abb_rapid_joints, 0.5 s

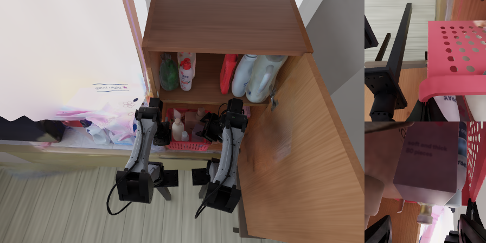R joints -17 52 56 -81 -41 97, 169 -77 200, 36 57 -74, -91 39 -14, 62. L joints -8 61 56 -83 18 -92, 139 67 145, -3 -31 -95, 99 -10 0, 4. Camera -196 11 972, 46 -1 -89, -5 -100 -1
T_ROB_R: MoveAbsJ [-17.4,52.2,56.1,-81.1,-40.9,97.3], vmax, fine, tool0;
T_ROB_R: g_MoveTo 61.6;
T_ROB_L: MoveAbsJ [-8.1,61.4,55.9,-83.5,18.0,-92.4], vmax, fine, tool0;
T_ROB_L: g_MoveTo 3.5;

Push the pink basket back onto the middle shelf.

T_ROB_R: MoveAbsJ [-5.1,41.4,51.9,-81.1,-42.4,86.3], vmax, fine, tool0;
T_ROB_R: g_MoveTo 62.1;
T_ROB_L: g_MoveTo 0.0;
